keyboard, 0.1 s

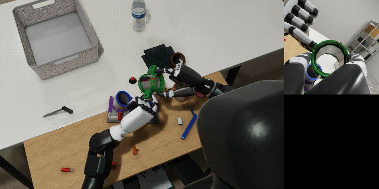R 49 855 514, -99 1 -11, -10 -61 79, 63, tips -19 31 218, -12 107 212, -21 60 145, -42 70 137, -64 81 133. L 21 876 476, 41 11 90, 73 -64 -26, 23, tips 24 95 184, 18 140 182, 26 99 132, 45 106 120, 66 117 112. Camera 1107, 0 88 48, 100 0 0

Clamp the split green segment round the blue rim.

R> x45 L> w1 x23
